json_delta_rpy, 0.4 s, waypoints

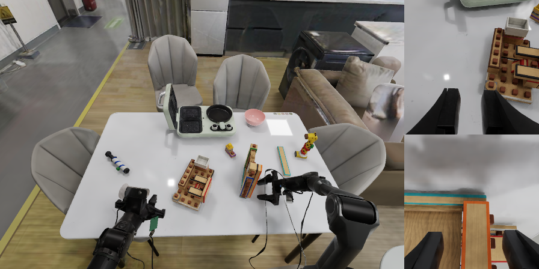R 345 -211 72, 20 72 -66, -97 25 -2, 51. L 241 238 227, 81 -16 -57, -21 -98 -2, 17. Camera -74 79 875, 69 -4 -73, -3 -100 2

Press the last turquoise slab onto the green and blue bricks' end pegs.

{"right": {"position": {"x": 40.8, "y": -48.4, "z": 7.6}, "rotation": {"roll": -19.4, "pitch": -9.6, "yaw": 17.7}, "grip": 0.71}, "left": {"position": {"x": -0.1, "y": 0.1, "z": -0.3}, "rotation": {"roll": 0.1, "pitch": 0.0, "yaw": 0.0}}}
